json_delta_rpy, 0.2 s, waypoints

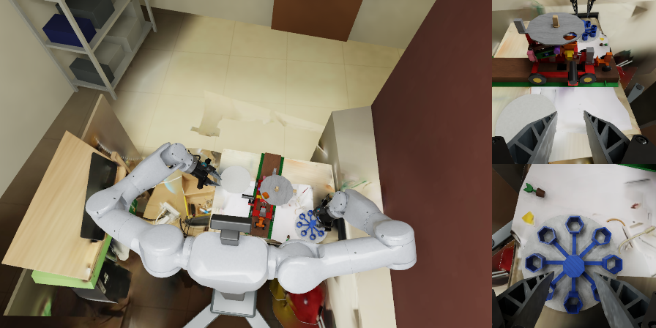R 278 -354 76, -2 26 -96, 100 9 0, 42. L 369 109 191, -6 -71 -70, -100 9 0, 28. Camera -155 -47 1355, 48 3 -88, 10 -99 2

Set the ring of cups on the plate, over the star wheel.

{"right": {"position": {"x": -1.2, "y": 1.6, "z": -7.7}, "rotation": {"roll": -0.3, "pitch": 0.3, "yaw": 0.1}, "grip": 0.51}, "left": {"position": {"x": -0.2, "y": -0.1, "z": -0.2}, "rotation": {"roll": 0.0, "pitch": -0.1, "yaw": 0.0}}}
